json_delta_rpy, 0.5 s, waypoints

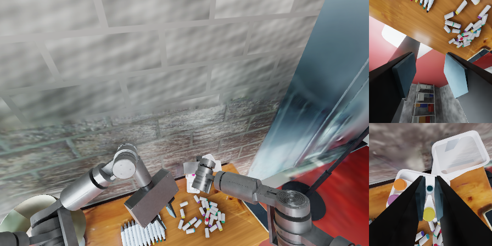R 554 -65 157, 50 3 -87, 7 -100 1, 12. L 296 60 261, -27 -33 -90, 77 -64 0, 40. Base. Camera 71 0 879, 75 0 -66, 0 -100 0

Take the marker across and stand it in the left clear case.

{"right": {"position": {"x": 1.3, "y": 1.7, "z": 2.0}, "rotation": {"roll": 0.5, "pitch": -0.3, "yaw": 0.1}, "grip": 0.27}, "left": {"position": {"x": -0.1, "y": 0.1, "z": -0.1}, "grip": 0.49}}
